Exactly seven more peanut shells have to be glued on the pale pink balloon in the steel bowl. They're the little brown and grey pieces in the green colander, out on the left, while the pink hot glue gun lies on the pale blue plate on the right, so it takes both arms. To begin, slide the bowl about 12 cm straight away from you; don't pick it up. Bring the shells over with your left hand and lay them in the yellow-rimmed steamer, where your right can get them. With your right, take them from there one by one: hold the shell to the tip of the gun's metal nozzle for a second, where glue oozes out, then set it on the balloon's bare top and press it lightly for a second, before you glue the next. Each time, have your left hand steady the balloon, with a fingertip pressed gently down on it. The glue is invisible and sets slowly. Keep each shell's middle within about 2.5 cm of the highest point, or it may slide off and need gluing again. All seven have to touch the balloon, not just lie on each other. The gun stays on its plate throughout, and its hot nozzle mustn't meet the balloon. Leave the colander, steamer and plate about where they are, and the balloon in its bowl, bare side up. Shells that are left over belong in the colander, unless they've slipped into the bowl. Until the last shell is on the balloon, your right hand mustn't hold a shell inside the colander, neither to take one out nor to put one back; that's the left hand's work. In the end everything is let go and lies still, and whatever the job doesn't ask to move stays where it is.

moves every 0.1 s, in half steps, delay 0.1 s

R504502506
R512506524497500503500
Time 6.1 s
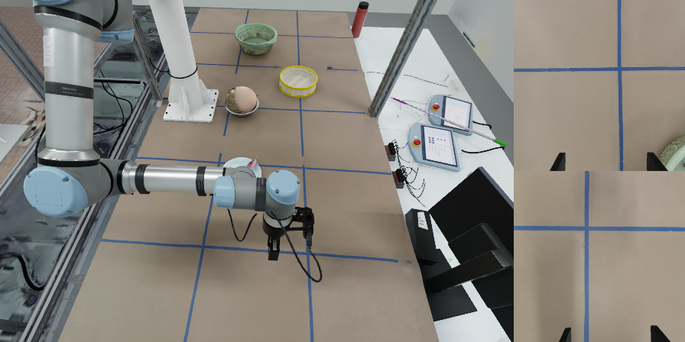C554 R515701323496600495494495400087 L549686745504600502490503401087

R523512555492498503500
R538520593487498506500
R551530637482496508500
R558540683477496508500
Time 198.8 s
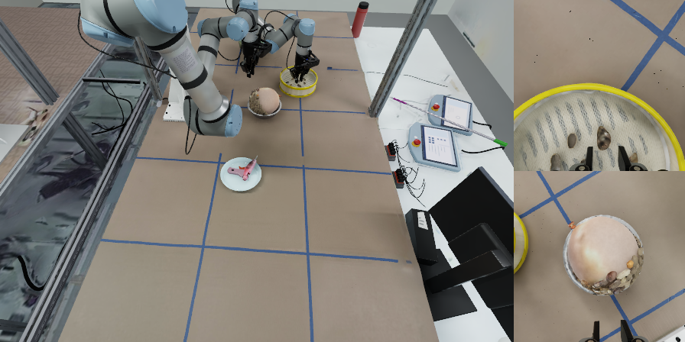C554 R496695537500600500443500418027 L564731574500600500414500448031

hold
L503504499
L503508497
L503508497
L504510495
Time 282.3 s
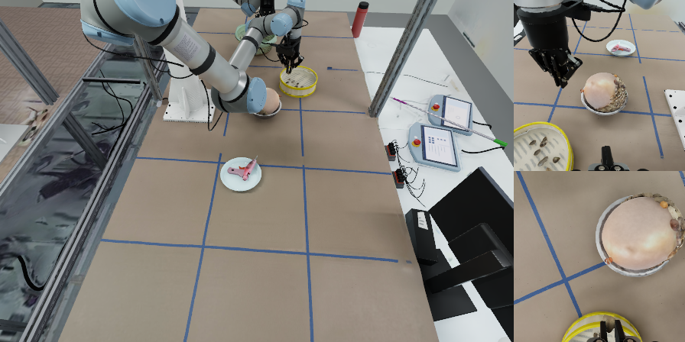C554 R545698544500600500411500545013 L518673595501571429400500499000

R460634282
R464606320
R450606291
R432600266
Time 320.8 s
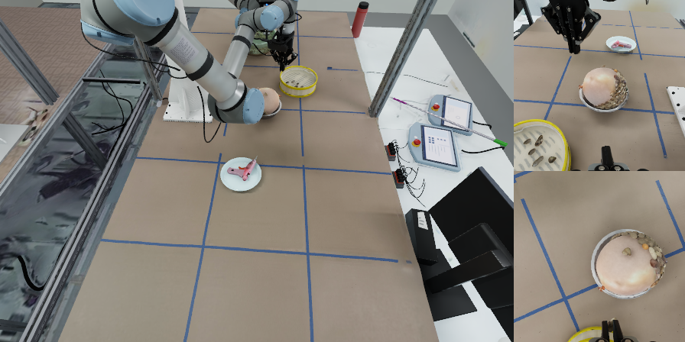C554 R535684533500600500411500545010 L517680593501571429400500499000

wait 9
R502504505
R512516520500502500490
R526534543500506500490
R542556568500508500490
R557578594500512500490
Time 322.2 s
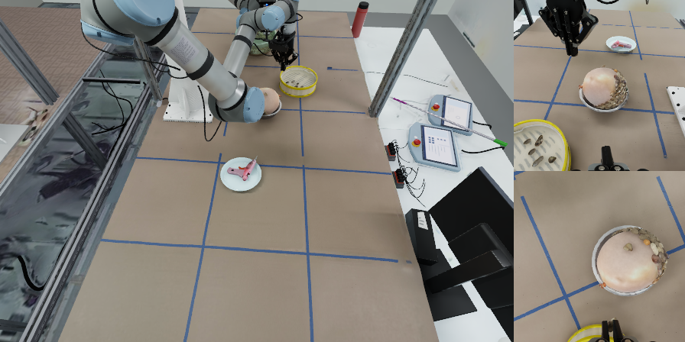C554 R537686535500600500411500546010 L517680593501571429400500499000

R567600613501516498490
R572616626501520498490
R570628632503522499490
R566636630503524499490
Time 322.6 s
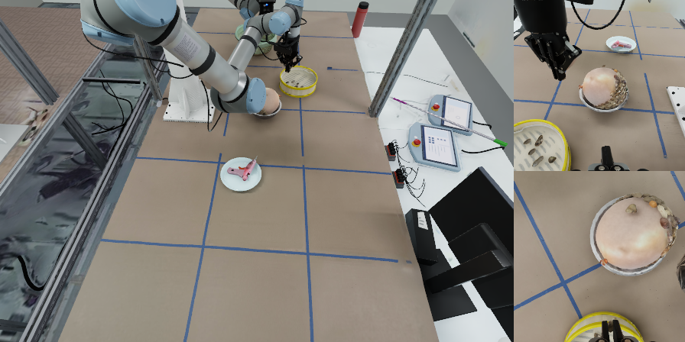C554 R546699549501600500415500552010 L517680593501571429400500499000

R556638624502524501490
R547636614502524501490
R535628600500522500490
R524616585500520500490
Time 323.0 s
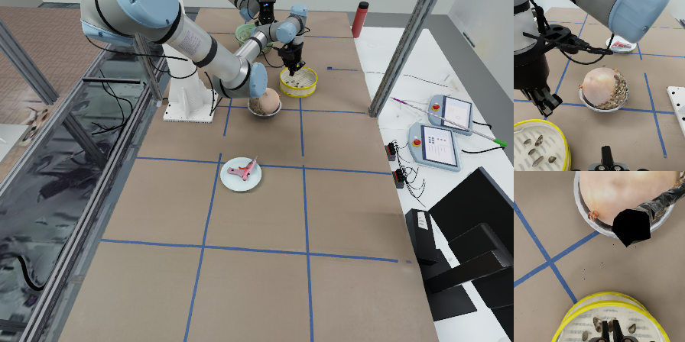C554 R553715564501600501420500560010 L517680593501571429400500499000

R514600568501518498490
R507580552501516498490
R500558537503512499490
R499536523502508501490
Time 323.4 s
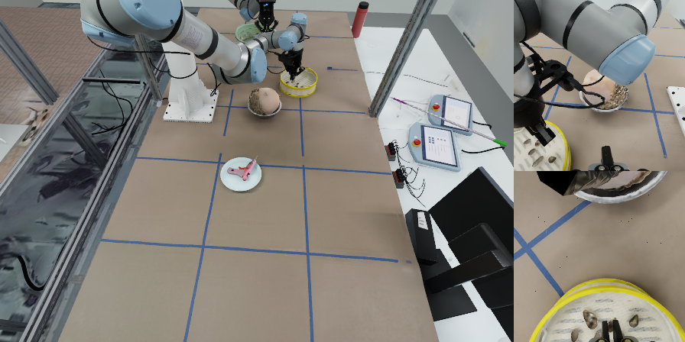C554 R555727572501600501425500566010 L517680593501571429400500499000

R499522514
R499510508
R499506504
R497502503
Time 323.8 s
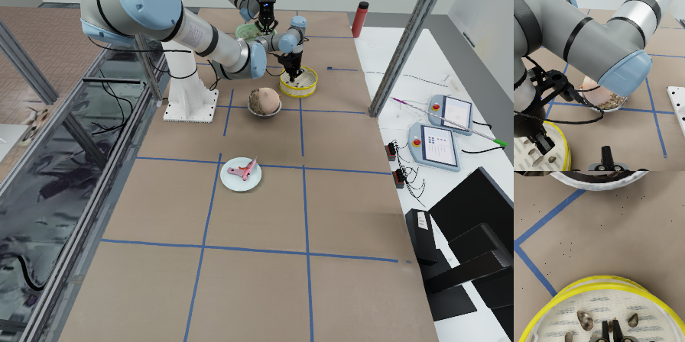C554 R555729573501600501426500568010 L517680593501571429400500499000

hold
hold
R497510501
R500518500
R500524500
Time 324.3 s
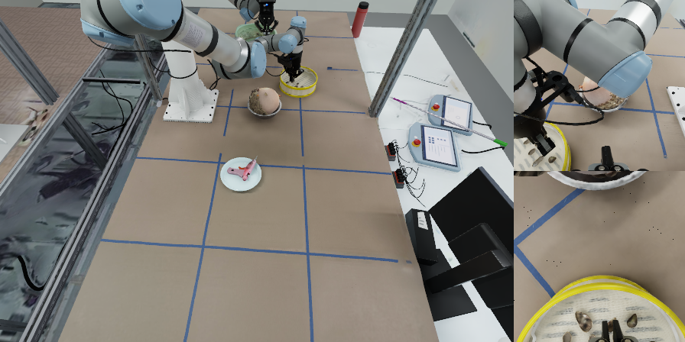C554 R554730573501600501426500568009 L517680593501571429400500499000

R500526500
R500528500
R501522498
R503520499
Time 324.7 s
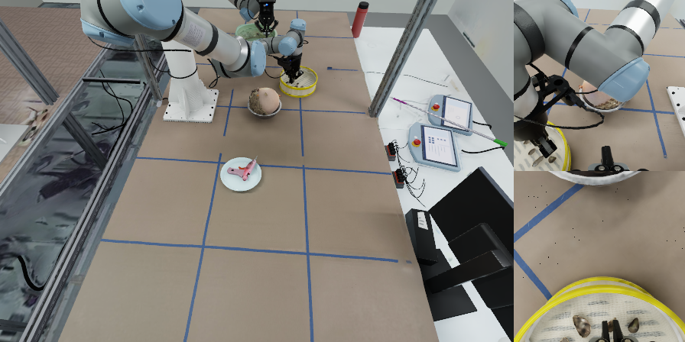C554 R554733574501600502426499568009 L517680593501571429400500499000

R503518499
R503512499
R501508498
R501504498498500499514
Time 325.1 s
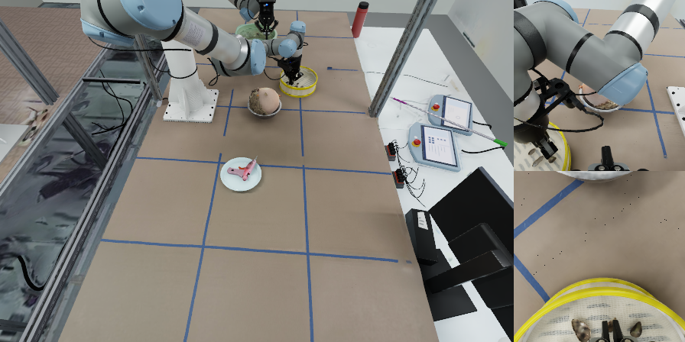C554 R554735574501600502426499568009 L517680593501571429400500499000

R501502498498500499514
R501502498498500499514
R503500499500500500514
R501500498500500500506
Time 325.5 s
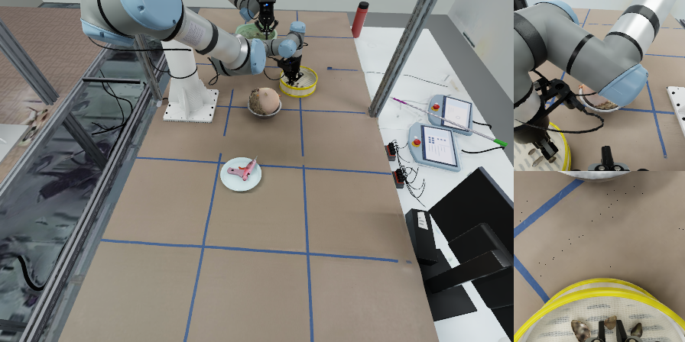C554 R554735573501600501426500568020 L517680593501571429400500499000

R500500500
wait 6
R506480502
R510458506
R509460506
R510466502
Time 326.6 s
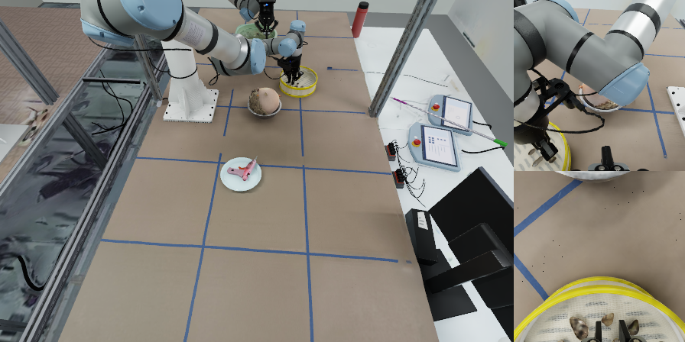C554 R554733574501600501426499567023 L517680593501571429400500499000

R508478501
R506486500
R504492500
R504494500
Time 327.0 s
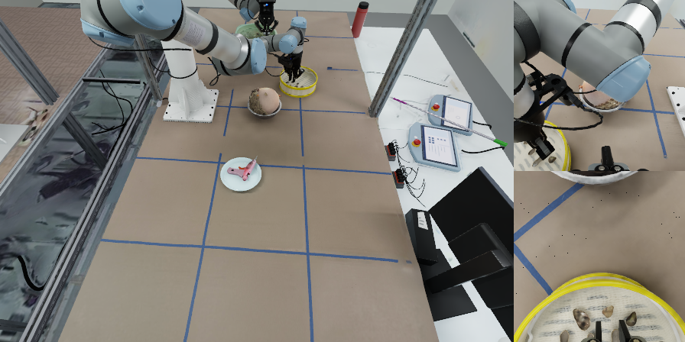C554 R555731575501600501426500567023 L517680593501571429400500499000

R504496500
R502496501
hold
hold
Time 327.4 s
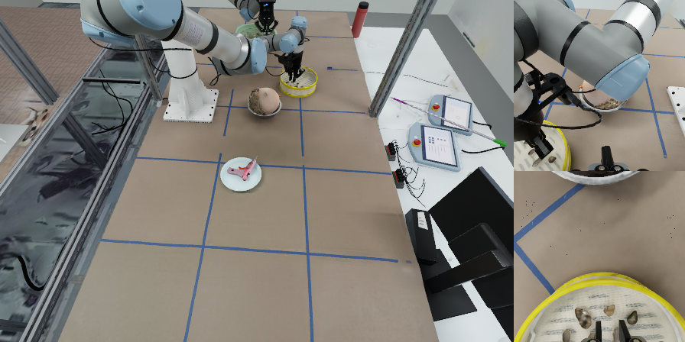C554 R555730574501600501426500568023 L517680593501571429400500499000

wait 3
R499506497500508500500
R497510497500518500500
R496514494497530501500
R492518493497536501500
R493520491497534501500
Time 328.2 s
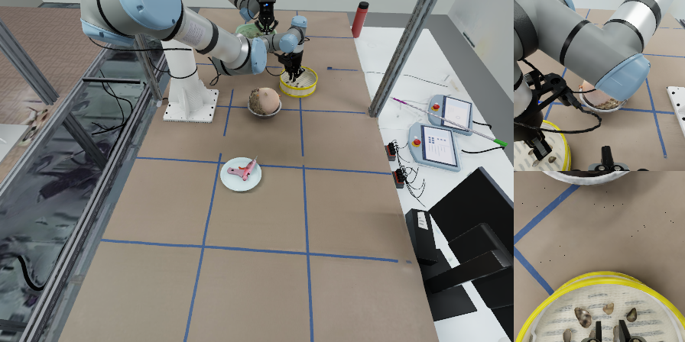C554 R555730574501600501431500572023 L517680593501571429400500499000

R490518494499534502500
R489518496499534502500
R491516496499528502500
R491520494499520502500
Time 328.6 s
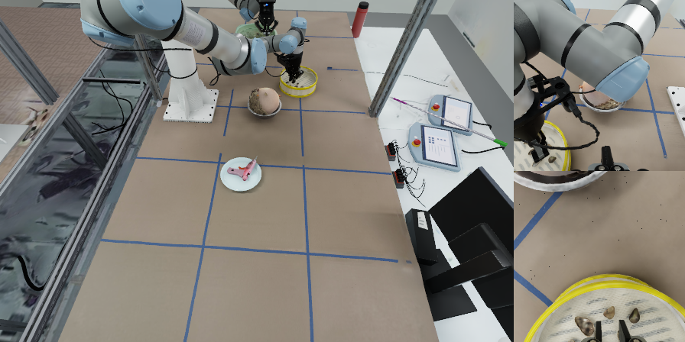C554 R555731574501600501443500582023 L517680593501571429400500499000

R491520494499512502500
R493520497
R494518498
R494518500
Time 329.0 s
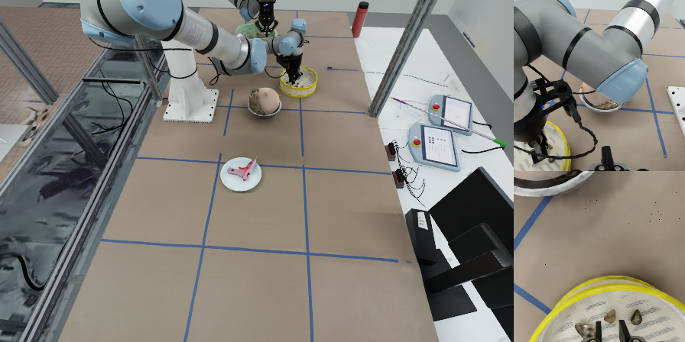C554 R555733573500600500447500585023 L517680593501571429400500499000

R495514502
R495512502
R495512502
R495512502
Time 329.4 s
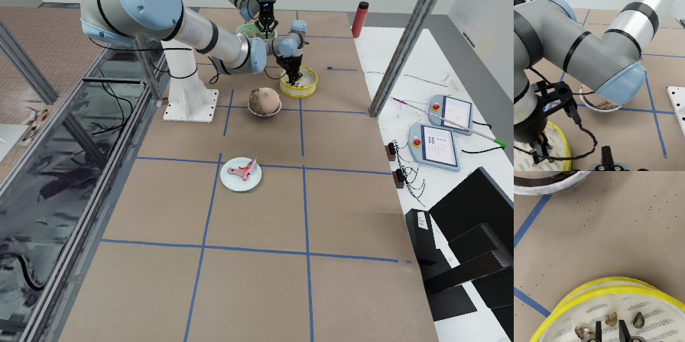C554 R555734573500600500448500585023 L517680593501571429400500499000

R493512501
R493512501
R493510501
R496510500
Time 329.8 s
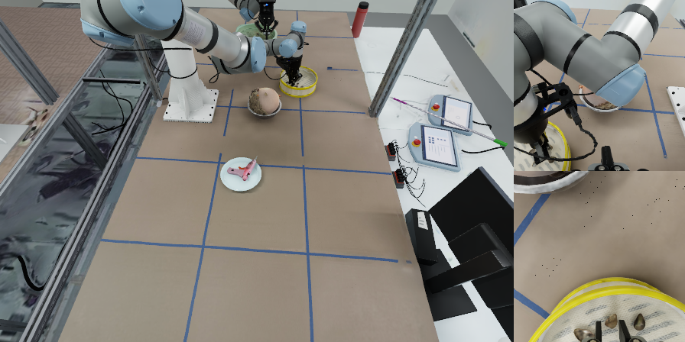C554 R555735573500600500448500585023 L517680593501571429400500499000

R496510500
R496510500
R495510502
R495510502
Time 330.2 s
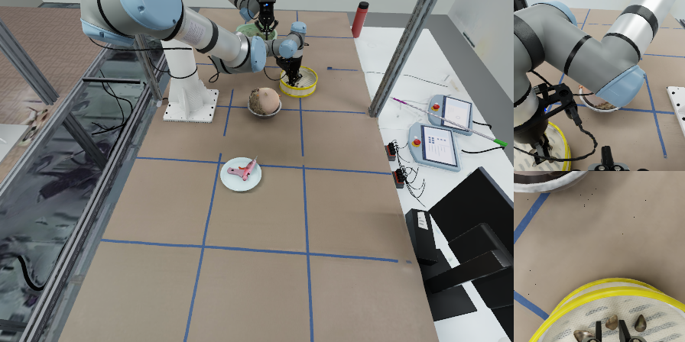C554 R555736573500600500448500585023 L517680593501571429400500499000

R495510502
R495508502
R495506502
R496506500
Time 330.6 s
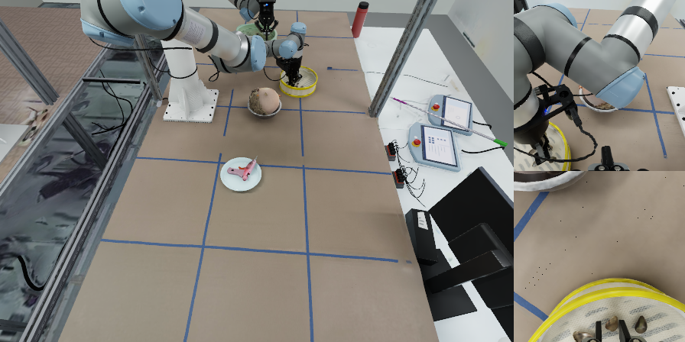C554 R555737573500600500448500585023 L517680593501571429400500499000

R496504500
R496504500
R496502500
hold
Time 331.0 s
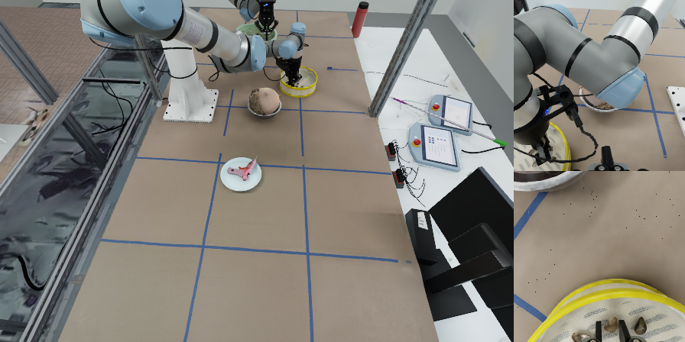C554 R554737573500600500448500585023 L517680593501571429400500499000

hold
hold
hold
R501504496
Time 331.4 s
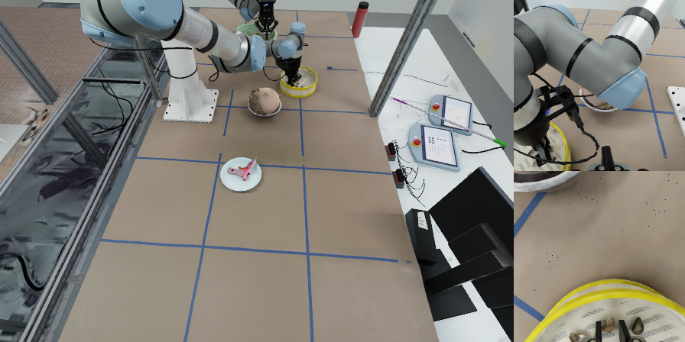C554 R554737574500600500448500585023 L517680593501571429400500499000

R501504496
hold
hold
hold
hold
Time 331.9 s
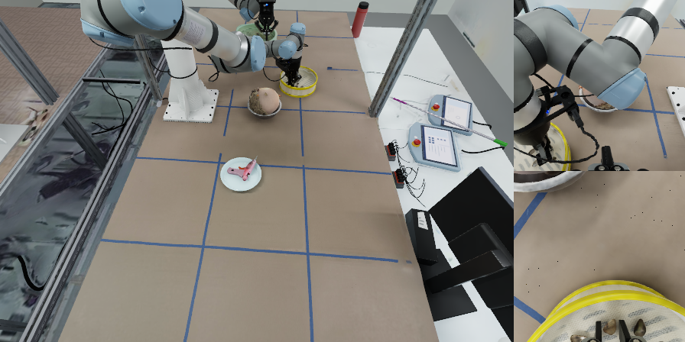C554 R554737573500600500448500585023 L517680593501571429400500499000

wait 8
R500498500500500500476
R500498500500500500476
R500498500500500500476
hold
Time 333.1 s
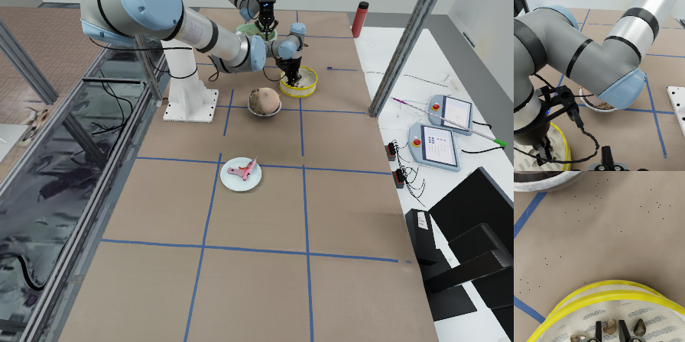C554 R554737573500600500448500585018 L517680593501571429400500499000

R500500500500500500486
R500500500500500500486
R500500500500500500486
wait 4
R500468500
R500436500
R495394485500490500490
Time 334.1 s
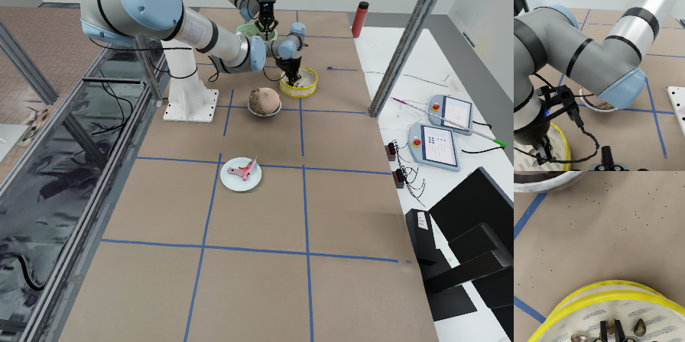C554 R553736573500600500448500585014 L517680593501571429400500499000

R494362467500480500490
R484348442500466500490
R475340423500454500490
R479378434500462500490
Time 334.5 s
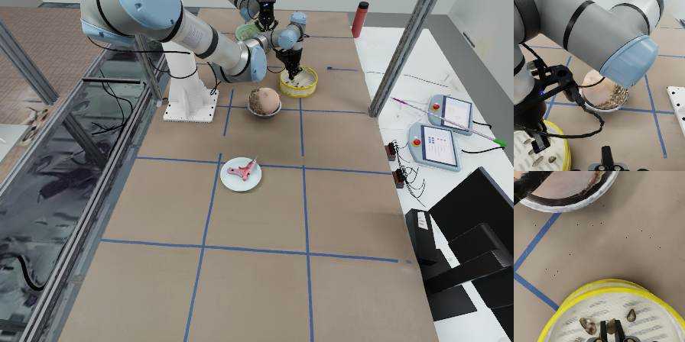C554 R553722571500600500442500581013 L517680593501571429400500499000

R476378426500458500490
R474376421500454500490
R471366411500448500490
R467354405501442498490
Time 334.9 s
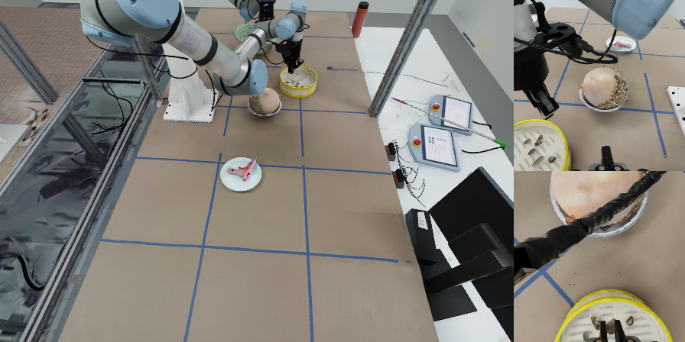C554 R549705561499600500426500567013 L517680593501571429400500499000

R475386423501456498490
R483420446501468498490
R491454468500482500490
R498476484500492500490
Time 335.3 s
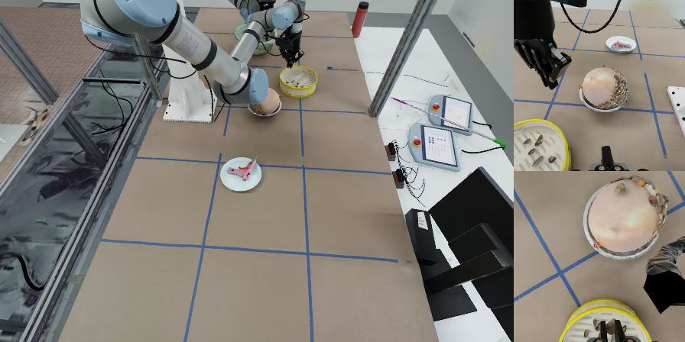C554 R546692552500600500415500553013 L517680593501571429400500499000

R501488492
R501492496
R503496497
hold
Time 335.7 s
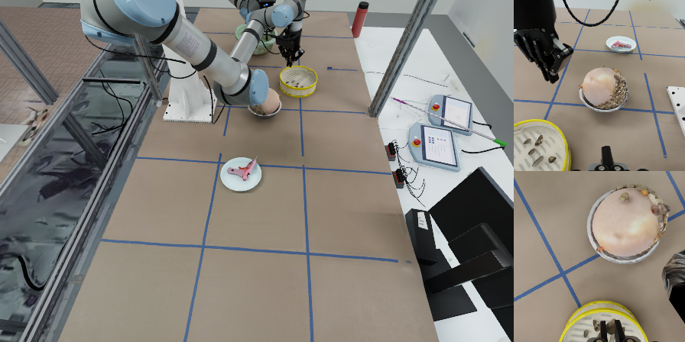C554 R546691551500600500414500552013 L517680593501571429400500499000

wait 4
R498508495
R498528473
R493556441500498500490
R488586400
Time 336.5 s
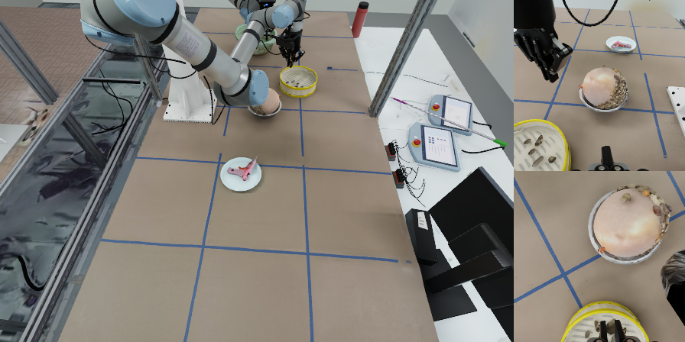C554 R546693549500600500415500552013 L517680593501571429400500499000

R480614356500496500490
R467636314500494500490
R454648277500494500490
R459616318
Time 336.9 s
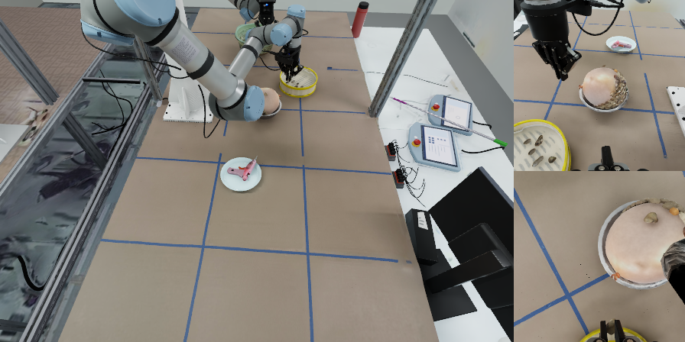C554 R544705534500600500414500551013 L517680593501571429400500499000

R446614295
R430606276500494500490
R441580319
R425576293
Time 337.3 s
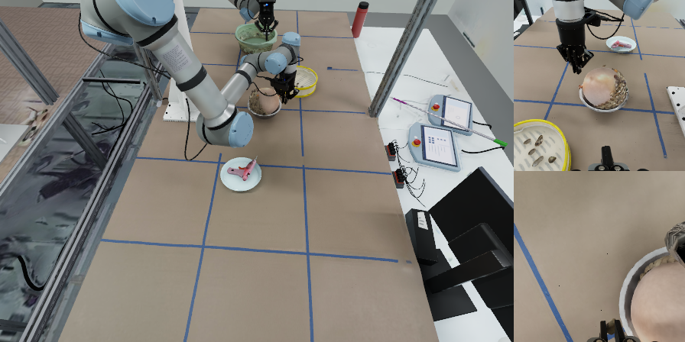C554 R537721506500600500413500549013 L517680593501571429400500499000

R410566279500494500490
R393558257500494500490
R412540305
R403526306
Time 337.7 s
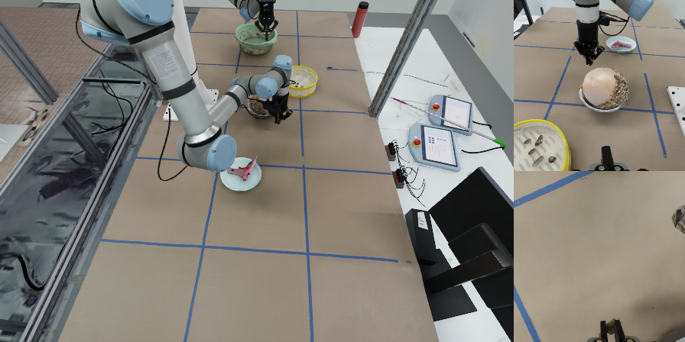C554 R526730480500600500412500547013 L517680593501571429400500499000

R399510315501496498490
R396500318501494498490
R397490332
R412484359
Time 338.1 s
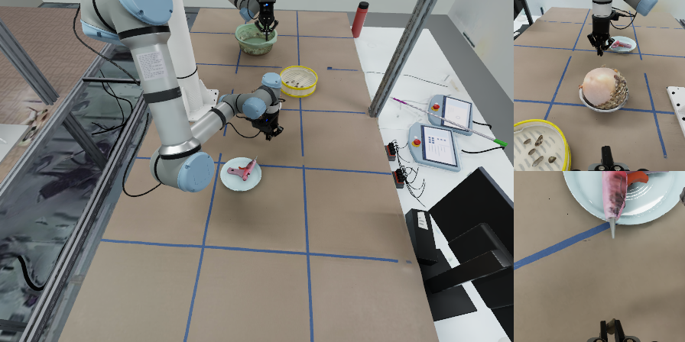C554 R515731458500600500411500546013 L517680593501571429400500499000

R432484395
R455486435
R474490464
R488494482
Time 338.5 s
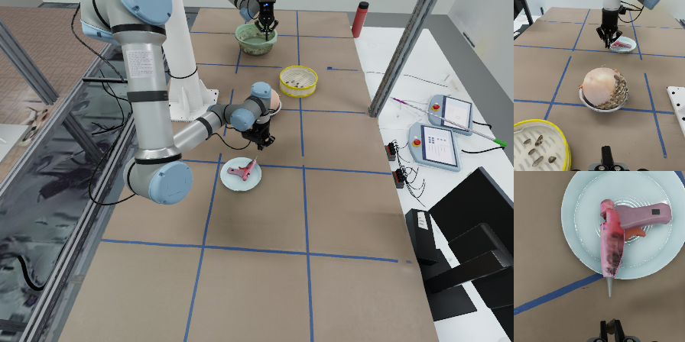C554 R507730446500600500411500545013 L517680593501571429400500499000

R494496493
R499496497
hold
hold
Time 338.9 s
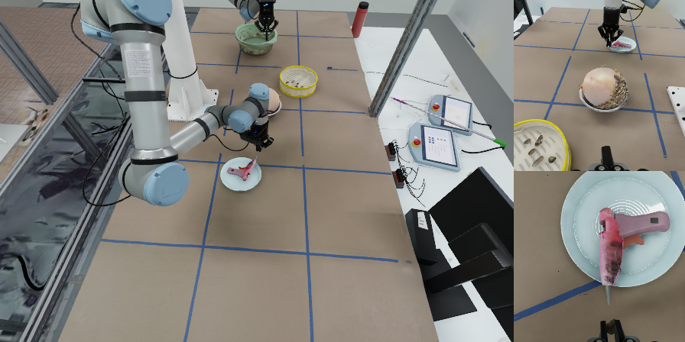C554 R506730444500600500411500545013 L517680593501571429400500499000

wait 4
L503514475
L514546411
L519590318
L509628224
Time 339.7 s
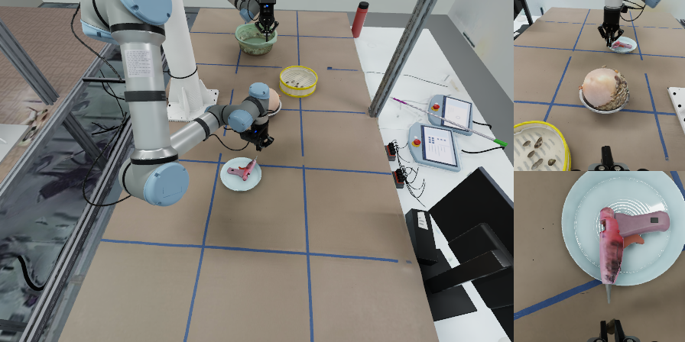C554 R506729445500600500410500544013 L518682589501571429400500499000

L503610256
L495582315
L473582287
L456582267
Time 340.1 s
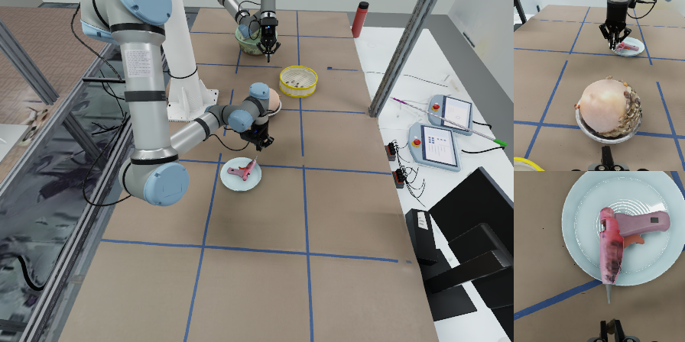C554 R506729445500600500410500545013 L519695559501571429400500499000

L458568302
L456556325
L468536386
L479522429
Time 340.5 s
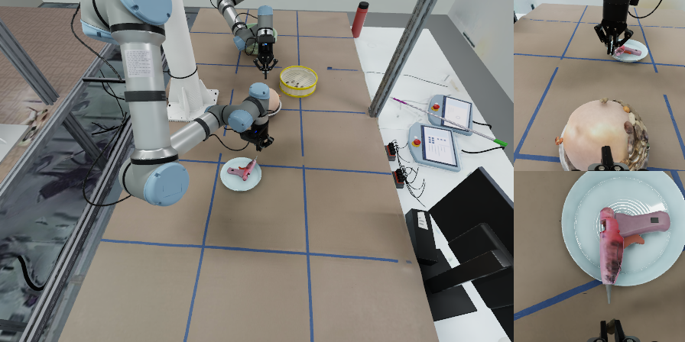C554 R506729445500600500410500545013 L514703538501571429400500499000

L488512461
L493506480
L497504492
L497502497
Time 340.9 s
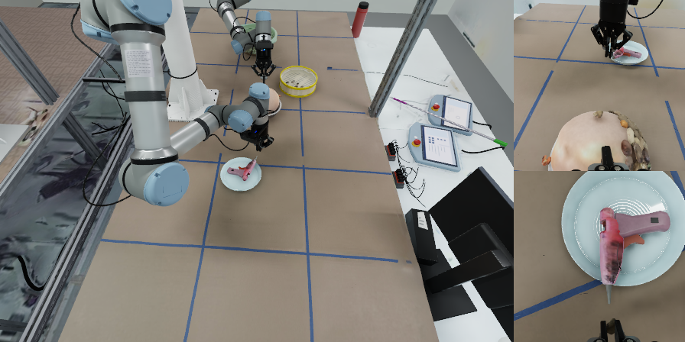C554 R506729444500600500410500545013 L513704532501571429400500499000

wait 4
R497504497 L502504501
R496508494 L502508501
R495512491 L502510501
R494514489 L500512500
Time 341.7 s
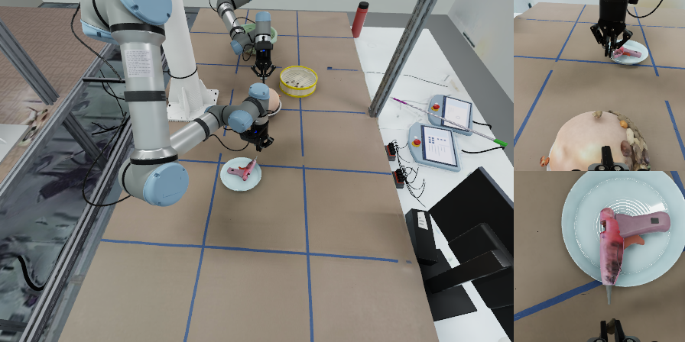C554 R506729444500600500410500545013 L512705531501571430400500499000

R493514491 L500510500
R493514491 L500510500
R495514491 L500508500
R495514491 L500508500
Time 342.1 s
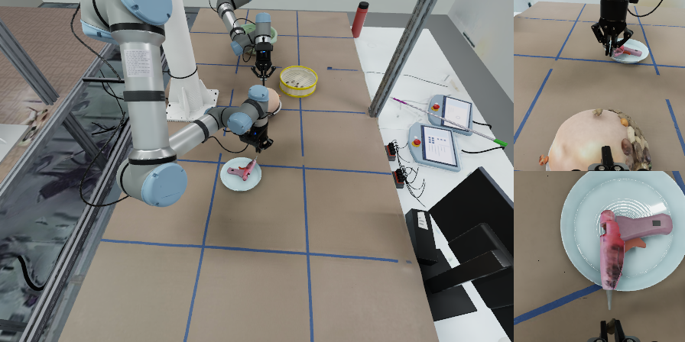C554 R506731443501600500410500545013 L512707531501571430400500499000

R494512493 L500508500
R494512493 L501508498
R496512494 L501508498
R496510494 L501506498
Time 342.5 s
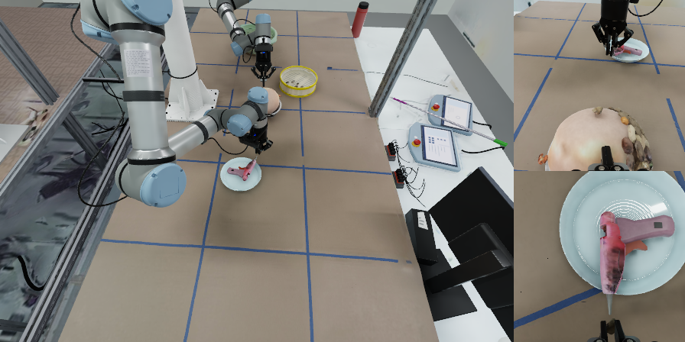C554 R505732442501600500410500545013 L512708531501571430400500499000

R496510494 L500506500
R497508497 L500506500
R497508497 L500506500
R497510497 L500506500
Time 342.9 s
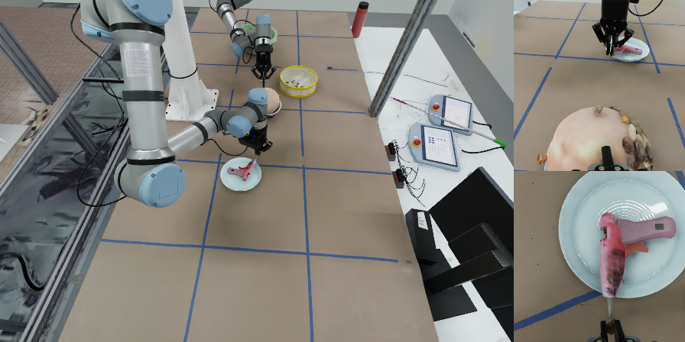C554 R505733442501600500410500545013 L512709531501571430400500499000

R497510497 L500506500
R496508499 L500506500
R498508499 L500506500
R498508499 L500506500
